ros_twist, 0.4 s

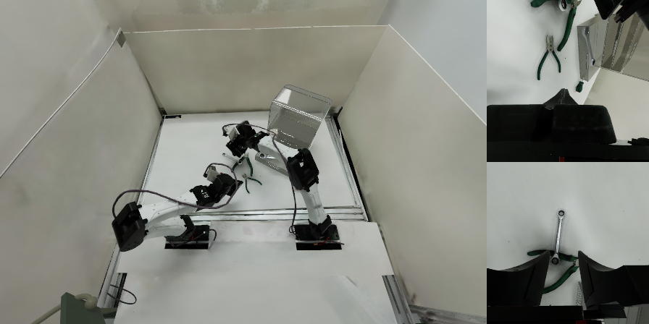R 420 81 97, 36 60 -71, 89 -46 5, 49. L 210 58 127, 72 -34 -60, 44 -44 78, 0. Camera -182 20 954, 52 2 -85, 0 -100 -2

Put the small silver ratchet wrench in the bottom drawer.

right_twist: {linear: {x: -0.001, y: 0.030, z: -0.005}, angular: {x: 0.00, y: 0.06, z: -0.05}}
right_gripper: {position: 0.050}
left_twist: {linear: {x: 0.000, y: 0.000, z: 0.000}, angular: {x: 0.00, y: 0.00, z: 0.00}}
left_gripper: {position: 0.000}
